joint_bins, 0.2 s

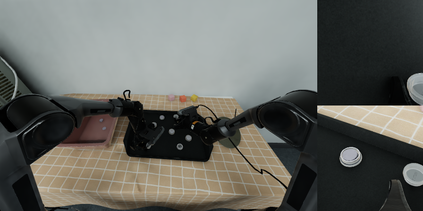R joints 24 116 -41 0 -42 0, 417 -110 46, 80 36 -48, 41 -91 0, 44. L joints -30 115 -70 -18 52 104, 273 62 18, -14 -20 -97, -82 57 0, 40. Camera -2 13 534, 73 -1 -68, -1 -100 0

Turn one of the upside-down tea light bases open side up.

128 132 128 128 125 128 113 141 133 127 103 135 156 104
